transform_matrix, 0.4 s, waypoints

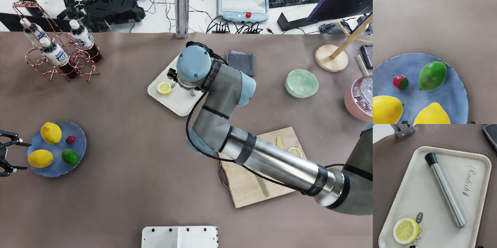R 617 -29 148, 38 3 -92, -33 -93 -17, 75. L 353 518 116, 3 -47 -88, -100 -7 0, 75. Camera 212 -14 816, 35 -2 -94, -1 -100 1
right matrix: 0.863 -0.332 0.380 0.617 -0.372 -0.928 0.033 -0.029 0.342 -0.170 -0.924 0.148; gripper: 0.075
left matrix: 0.061 -0.998 0.034 0.353 -0.882 -0.070 -0.467 0.518 0.468 -0.002 -0.884 0.116; gripper: 0.075

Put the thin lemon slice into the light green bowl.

right matrix: 0.692 -0.680 0.243 0.547 -0.703 -0.711 0.011 -0.194 0.165 -0.178 -0.970 0.078
left matrix: 0.069 -0.997 0.034 0.353 -0.882 -0.077 -0.464 0.519 0.466 0.002 -0.885 0.116
